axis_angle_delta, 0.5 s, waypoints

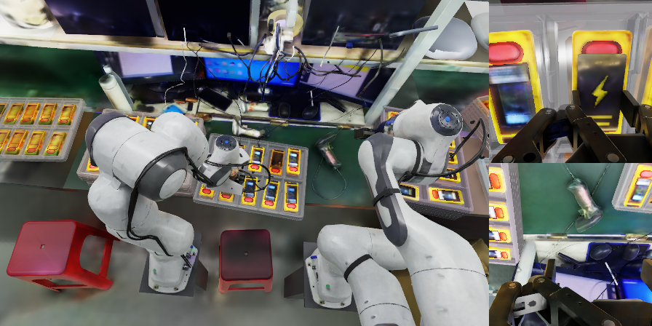R 346 -354 392, 45 1 -89, -2 100 0, 88. L 287 120 46, 0 0 -100, 11 99 0, 47. Camera -186 32 1152, 47 2 -88, 8 -100 2

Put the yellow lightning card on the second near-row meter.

left position: 0.0 -0.1 0.0; rotation: 0.72 0.46 -0.51 0.1; gripper: 6.2
